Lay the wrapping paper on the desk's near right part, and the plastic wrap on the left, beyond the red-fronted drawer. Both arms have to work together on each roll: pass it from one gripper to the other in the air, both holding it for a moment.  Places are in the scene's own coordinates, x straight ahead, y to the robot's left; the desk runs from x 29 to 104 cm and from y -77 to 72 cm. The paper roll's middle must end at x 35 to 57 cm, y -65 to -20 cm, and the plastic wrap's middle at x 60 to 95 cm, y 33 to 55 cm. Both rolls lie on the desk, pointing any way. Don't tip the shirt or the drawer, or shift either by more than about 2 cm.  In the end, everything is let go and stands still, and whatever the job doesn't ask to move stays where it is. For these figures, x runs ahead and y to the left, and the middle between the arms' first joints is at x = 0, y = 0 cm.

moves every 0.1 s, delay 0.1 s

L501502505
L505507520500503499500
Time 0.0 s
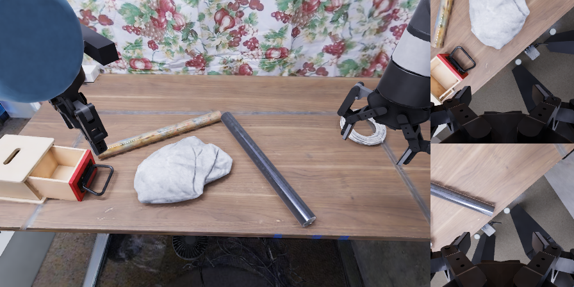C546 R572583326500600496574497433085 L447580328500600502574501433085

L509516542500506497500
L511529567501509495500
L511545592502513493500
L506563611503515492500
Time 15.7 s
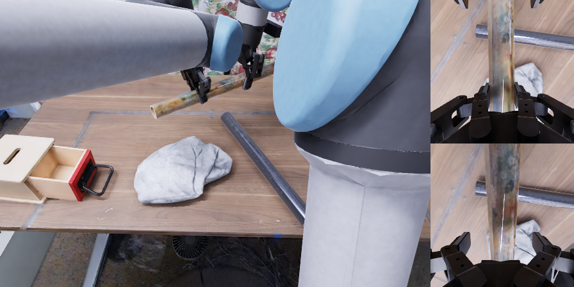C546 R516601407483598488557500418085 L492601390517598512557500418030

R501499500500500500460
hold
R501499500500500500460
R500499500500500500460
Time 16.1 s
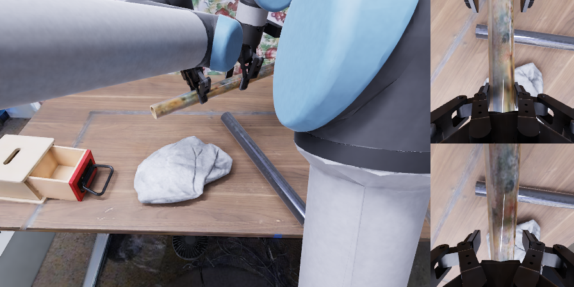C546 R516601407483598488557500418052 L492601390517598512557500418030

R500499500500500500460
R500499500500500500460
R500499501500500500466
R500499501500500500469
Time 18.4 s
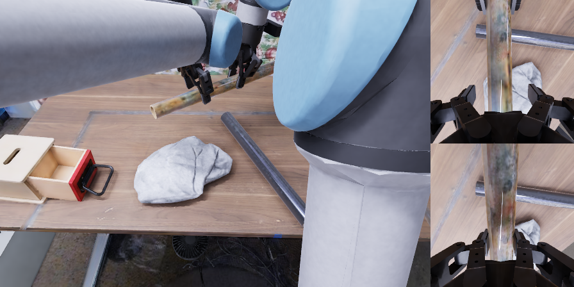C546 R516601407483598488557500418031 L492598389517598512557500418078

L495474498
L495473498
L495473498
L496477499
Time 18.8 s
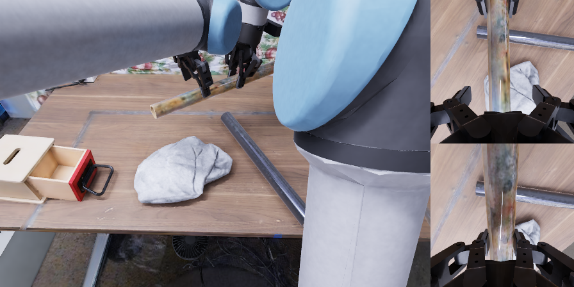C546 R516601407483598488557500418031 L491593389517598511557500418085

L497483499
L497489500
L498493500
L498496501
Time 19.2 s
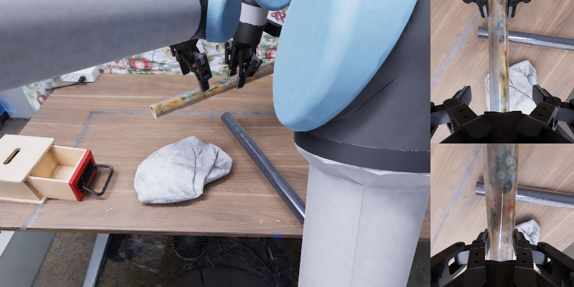C546 R516601407483598488557500418031 L490589388517598511557500418085

L499497501
L499497501
L499497501
L499497501
L499497501
L499498501
L499498501
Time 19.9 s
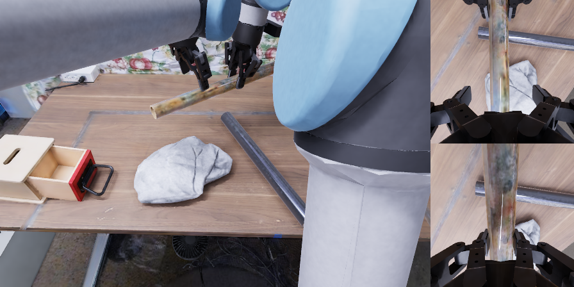C546 R516601407483598488557500418030 L490588388517598512557500418085

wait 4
R502500500501499500490
R508503500501497499490
R516508499502493499490
R527512498502489499490
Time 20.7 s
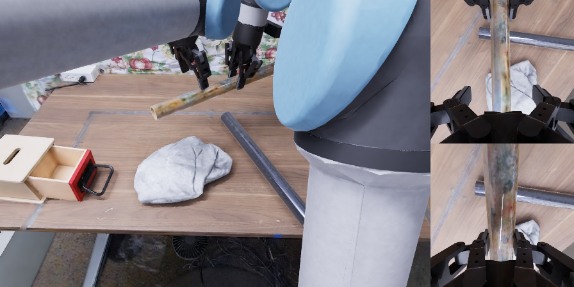C546 R517602407483598488558500418030 L490588388517598512557500418085

R538518496503484498490
R549523494503480498490
R558527491503476498490
R566531488503473498490
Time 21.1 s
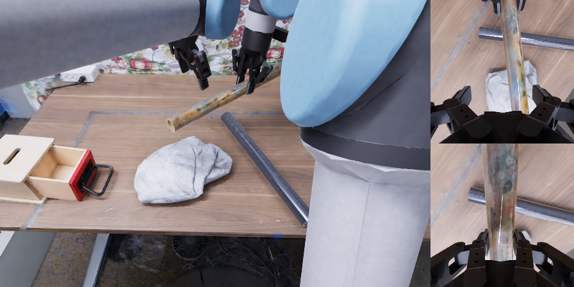C546 R525606406486598487567500426030 L490588388517598512557500418085

R572534484503470498490
R576537480503467498490
R578538475502465498490
R579539471501464498490
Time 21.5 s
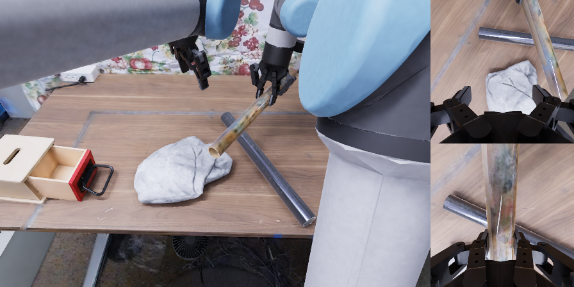C546 R541615403490599486583501444030 L490588388517598512557500418085

R578539466500464498490
R576538463499464499490
R572536460499465499490
R568534459498466500490
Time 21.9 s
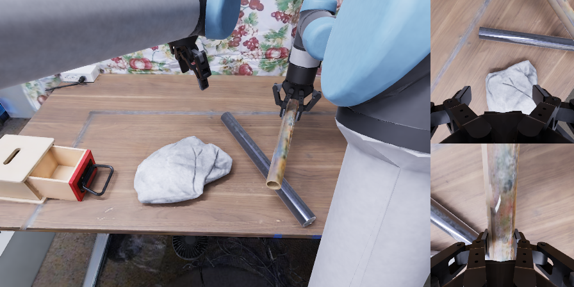C546 R560625395496599484596499471030 L490588388517598512557500418085

R562531459498468500490
R556528460497470500490
R548524463497474500490
R540520467497477500490
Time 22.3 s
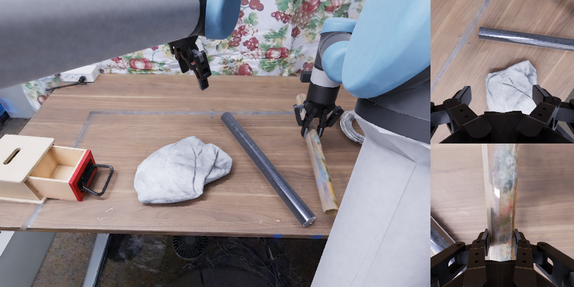C546 R575633385500598482600499498030 L490588388517598512557500418085

R532515473498482500490
R523510480498487500490
R515506488499492500490
R509502493500495500490
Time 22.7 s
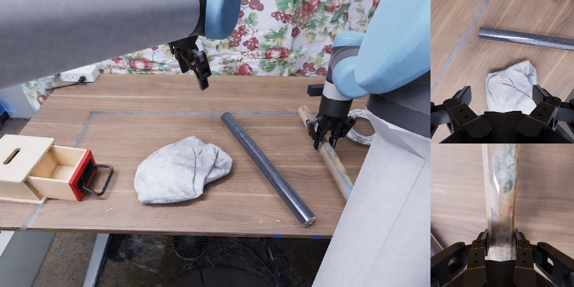C546 R583637378503598480599500514031 L490588388517598512557500418085

R505500497
R503499499
R502498500
R502498500
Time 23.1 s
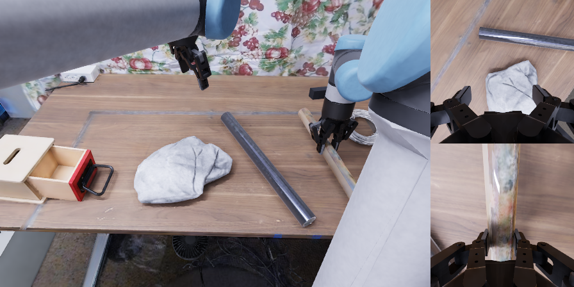C546 R584638377503598479599500517031 L490588388517598512557500418085

R502498500
R501498501
R501499501
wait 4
R501512501
R501536501
R500549500
R500544499
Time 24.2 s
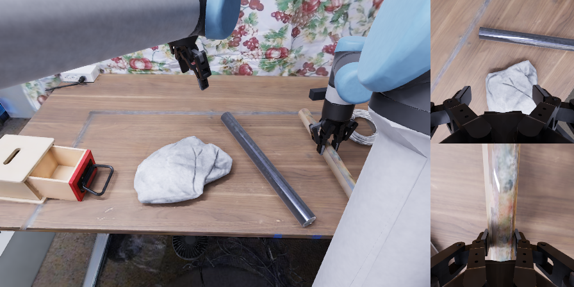C546 R585641377504598480599500517031 L490588388517598512557500418085

R500533499
R500520498
R500511498
R499507498
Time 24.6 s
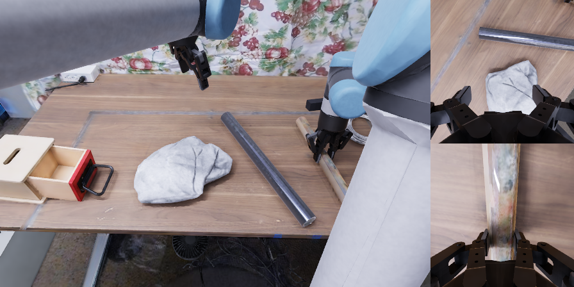C546 R585649377504598480599499517031 L490588388517598512557500418085

R499504499
R499503499
R499503499
R499503499
R499503499
R499503499
R499503499
R499502499
hold
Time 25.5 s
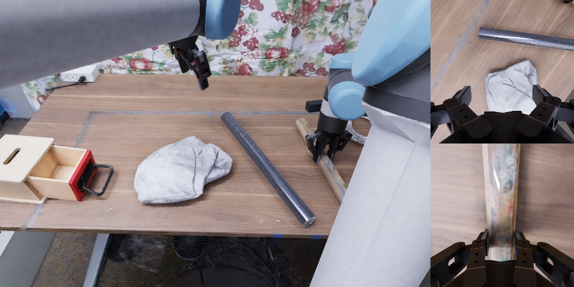C546 R585650377504598480599500517031 L490588388517598512557500418085

hold
hold
R500500500500500500540
R500500500500500500540
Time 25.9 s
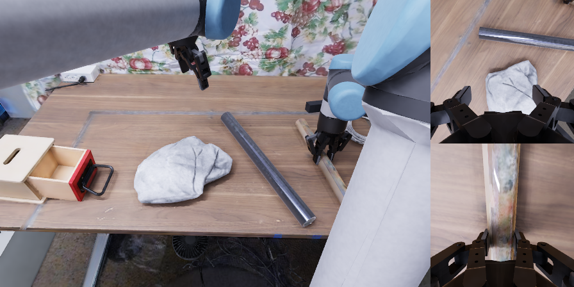C546 R585650377504598480599500517031 L490588388517598512557500418085

R500499500500500500540
R500498500500500500540
R499492501500500500540
R499486503500500500533
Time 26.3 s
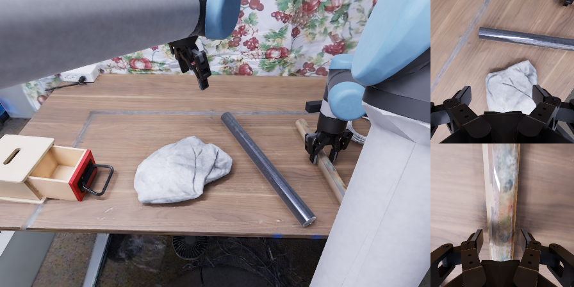C546 R585650377504598480599500517058 L490588388517598512557500418085

R499480504500500500520
R499476506500500500514
R500473507500500500508
R500472508
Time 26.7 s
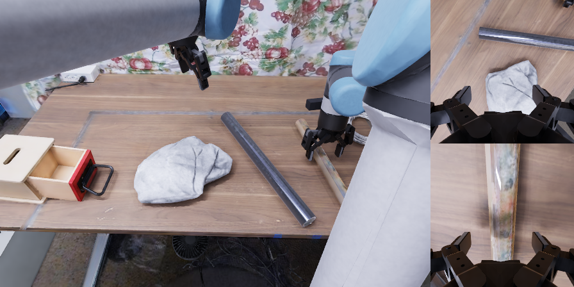C546 R584647377504598479599500517084 L490588388517598512557500418085

R500471508
R499471508
R499475507
R499481506
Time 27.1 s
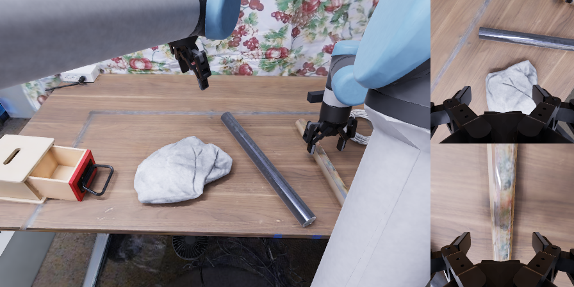C546 R584642378503598478599500517085 L490588388517598512557500418085

R500486505
R500490504
R500493503
R500494503
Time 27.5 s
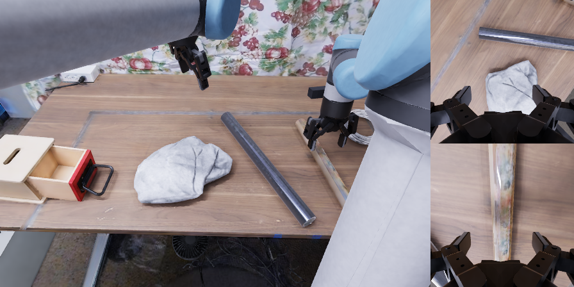C546 R584639379503598478599500517085 L490588388517598512557500418085

R500494503
R500495503
R500495503
R500495503
R500495503
R500495503
R500495502
R500496502
R500497501
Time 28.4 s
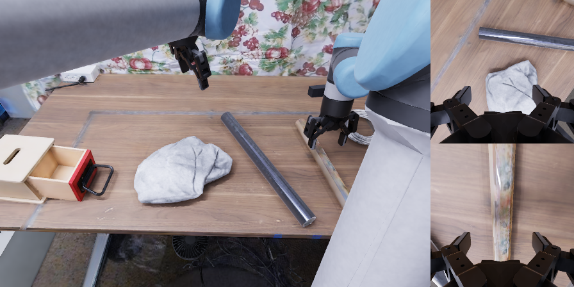C546 R584638379504598479599500517085 L490588388517598512557500418085

hold
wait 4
R485500508500498500500
R448497525500491500500
R396495542500483500500
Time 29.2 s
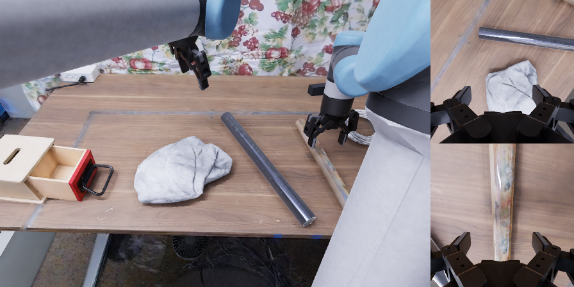C546 R583637380504598479598500518085 L490588388517598512557500418085

R403497538500484500500
R365496541500479500500
R395499528500484500500
R377499523500482500500
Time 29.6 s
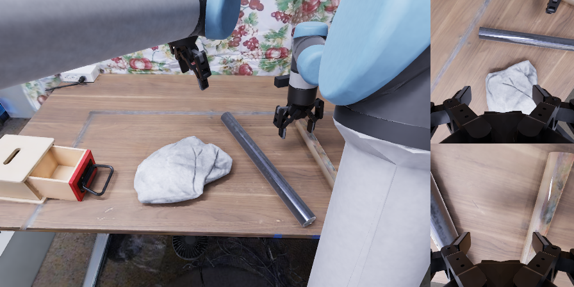C546 R560635390507598481595500531085 L490588388517598512557500418085

R389500515499485500500
R415501509499489500500
R443502505499493500500
R468503502499496500500
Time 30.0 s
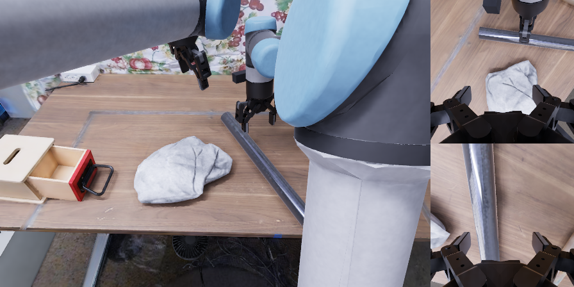C546 R534634395509598482590500543085 L490588388517598512557500418085

R485503500
R493504500
R497504499
R499504499
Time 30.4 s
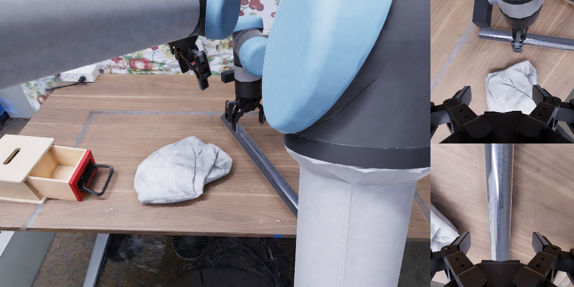C546 R528634395509598482589500545085 L490588388517598512557500418085

R500504499
R500504500
R500504500
R500504500
R500503500
R500503500
R500503499
R500502499
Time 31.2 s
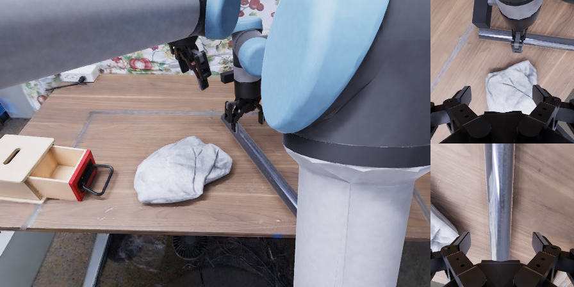C546 R528635395509598482589500545085 L490588388517598512557500418085

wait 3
R501517497
R502546491
R503561487
R503554488
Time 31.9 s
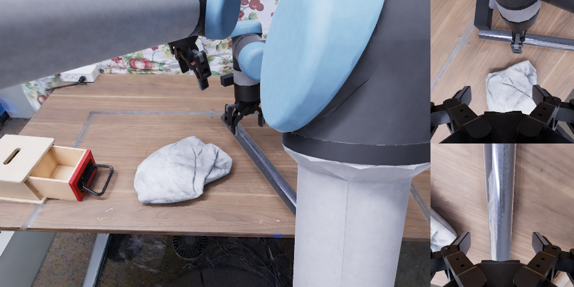C546 R528639394509598481589500545085 L490588388517598512557500418085

R502539490
R502523494
R502512496
R502505498
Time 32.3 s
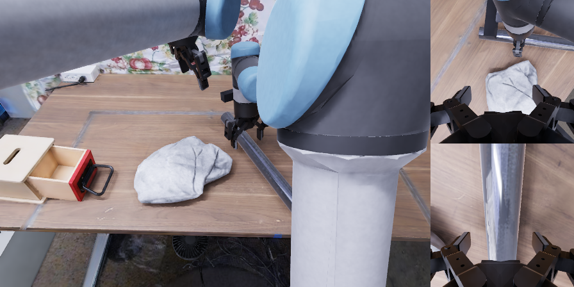C546 R528650392509598482589500545085 L490588388517598512557500418085

hold
R501498500
R501497501
R501497501
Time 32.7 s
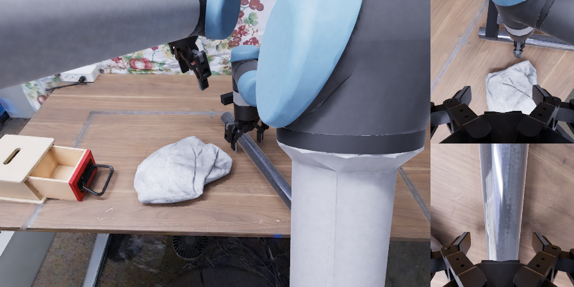C546 R529651391509598481589500545085 L490588388517598512557500418085

R501497501
R501497502
R501497502
R501497502
R501497502
R500497502
R500496502501500500460
R500496502501500500460
R500496501501500500460
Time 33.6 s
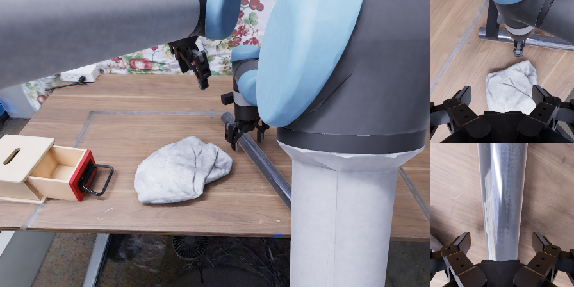C546 R529651391509598481589500545085 L490588388517598512557500418085

R500496501
R500497501501500500460
R500497501500500500460
R500497501500500500460
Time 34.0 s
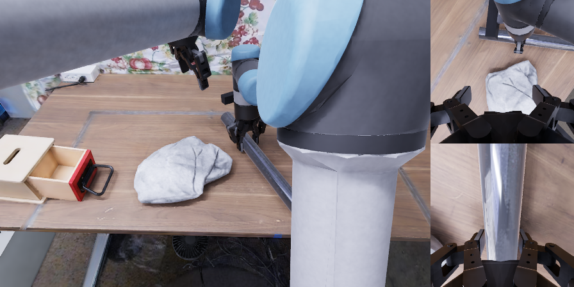C546 R529651391509598481589500545045 L490588388517598512557500418085

R500497501500500500460
R500495501500500500460
R500494501501500500460
R500489501501500500460
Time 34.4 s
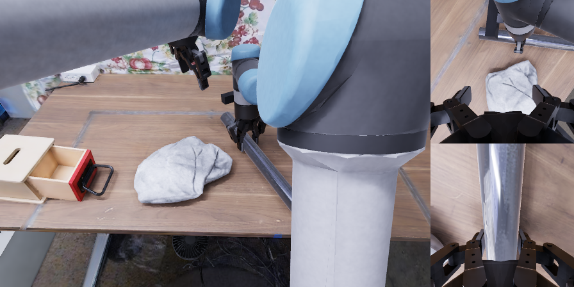C546 R529650391509598481589500545041 L490588388517598512557500418085

R500483501
R500478501
R500475501
R500478501
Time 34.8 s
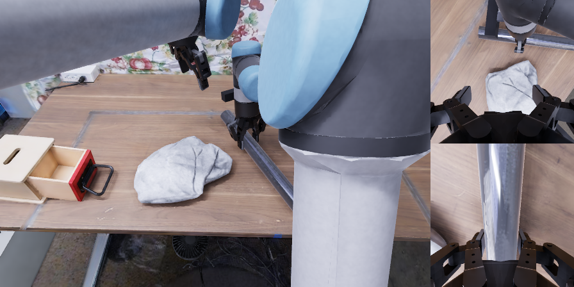C546 R529648391509598481589500545041 L490588388517598512557500418085

R500484501
R500489501
R500493501
R500495501
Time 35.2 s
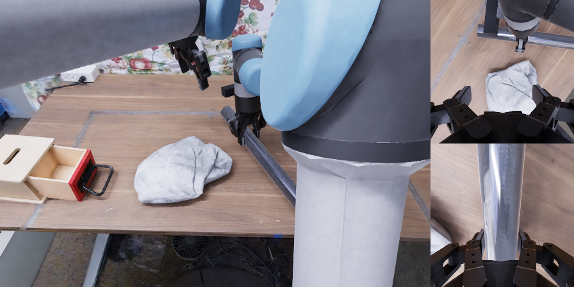C546 R529644391509598481589500545041 L490588388517598512557500418085

R500496501
R500497501
R500498501
hold
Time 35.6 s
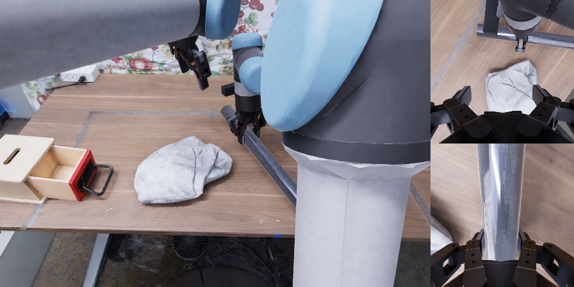C546 R529643391509598482589500545041 L490588388517598512557500418085

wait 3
R499500500500501500490
R498497502500504500490
R497493504501509500490
R495487507501515500490
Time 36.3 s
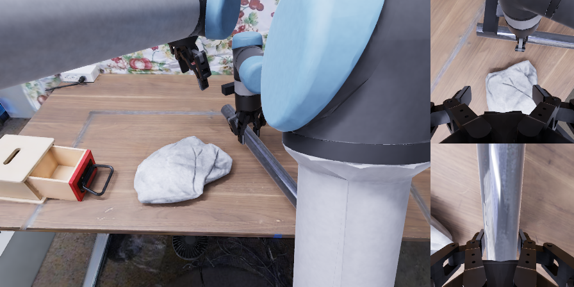C546 R529642392509598482590500544041 L490588388517598512557500418085

R492481510502522500490
R490475513502528500490
R489469516503533501490
R488464517503538501490
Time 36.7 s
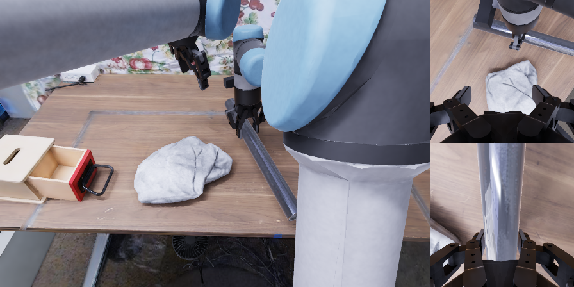C546 R527638394507598482596499529041 L490588388517598512557500418085

R487460519503541501490
R486457519502544501490
R485454519501546501490
R485452518501548501490
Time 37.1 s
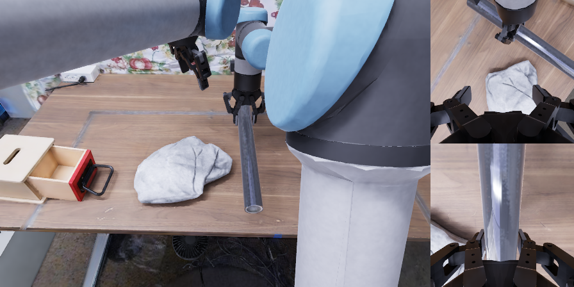C546 R524629399500599484600499496041 L490588388517598512557500418085

R485450517500548502490
R486450516499547502490
R486451514498545502490
R487453512498543502490
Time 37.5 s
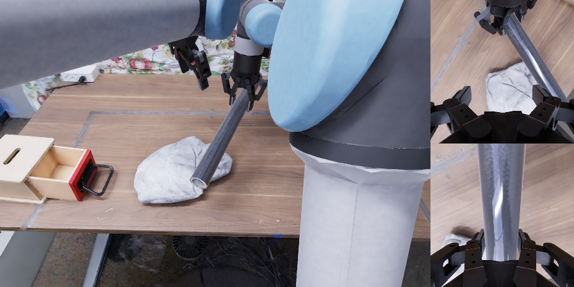C546 R521618403493599485591500458041 L490588388517598512557500418085

R488456510497540502490
R489460509497536502490
R491466507497531502490
R493472505498525502490
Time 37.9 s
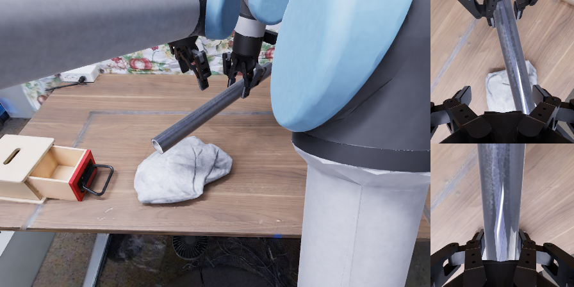C546 R518607406487598487572500430041 L490588388517598512557500418085

R494480504498518502490
R496487502499511501490
R497492501499507501490
R498496500500503501490
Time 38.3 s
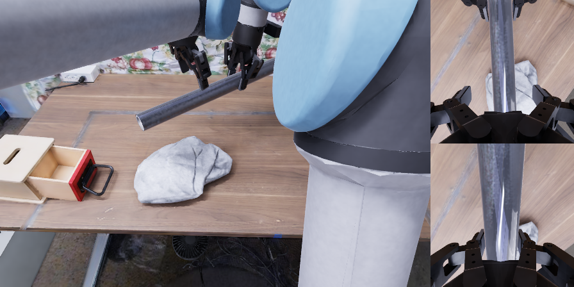C546 R517601407484598488559500419041 L490588388517598512557500418085

R499498500
hold
hold
hold
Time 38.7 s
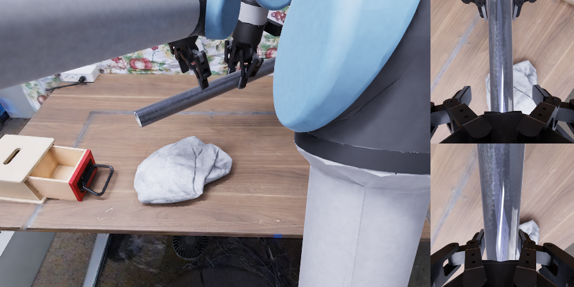C546 R517601407483598488558500418041 L490588388517598512557500418085

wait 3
L502514502
L507539506
L508551507
L508546505
L505533503
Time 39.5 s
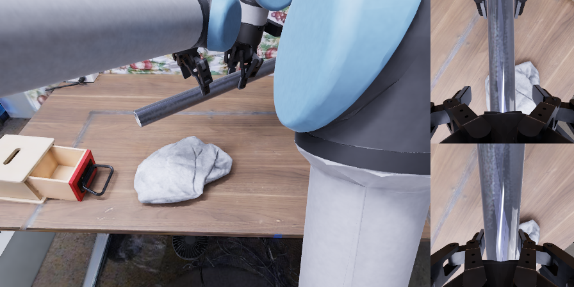C546 R517601407483598488557500418041 L491594390517598512557500418085

L503520501
L502510500
L501506500
L501503500
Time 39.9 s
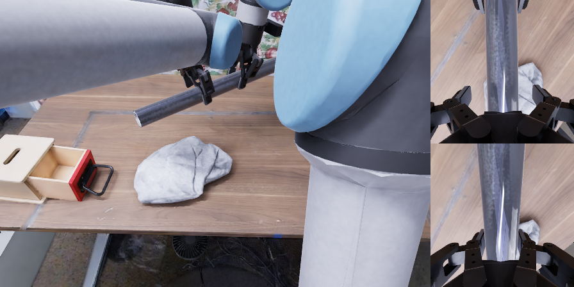C546 R517601407483598488557500418041 L492600390517598512557500418085

L501502500
hold
hold
L500501499500500500460
L500501499500500500460
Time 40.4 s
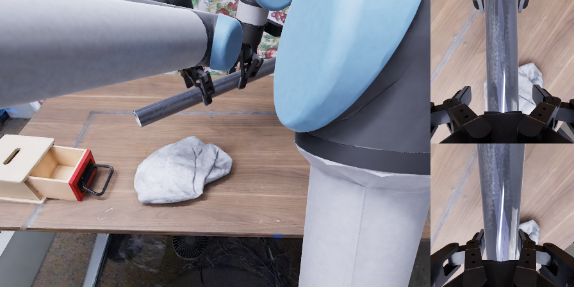C546 R517601407483598488557500418041 L492601390517598512557500418085

L500501499500500500460
hold
L500500500500500500460
L500500500500500500460
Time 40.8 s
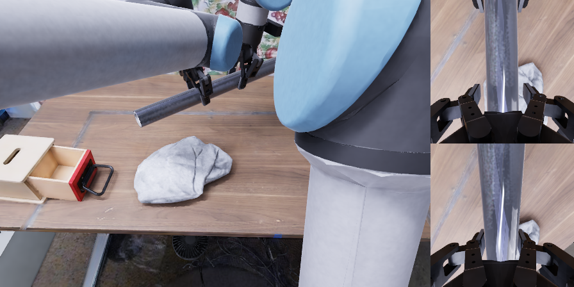C546 R517601407483598488557500418041 L492601390517598512557500418053

L500500500500500500460
L500500500500500500460
L500500500500500500460
L500500500500500500460
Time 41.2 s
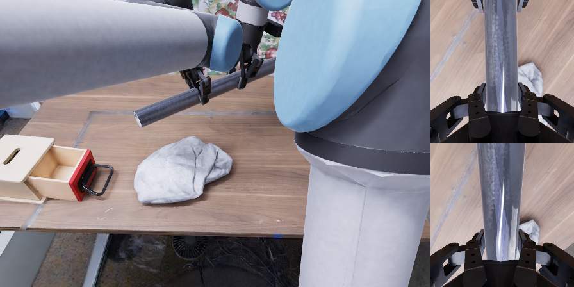C546 R517601407483598488557500418041 L492601390517598512557500418041

L500500500500500500460
hold
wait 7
R500499500500500500540
R500499500500500500540
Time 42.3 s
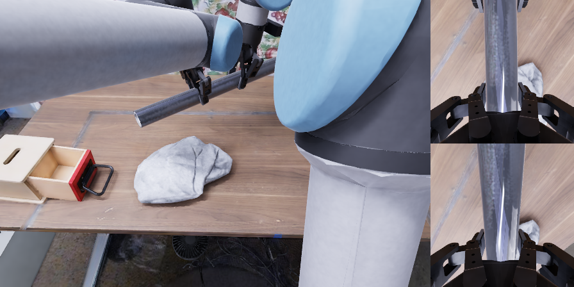C546 R517601407483598488557500418041 L492601390517598512557500418041

R500498500500500500540
R500497500500500500540
R501491501500500500538
R502486502500500500524
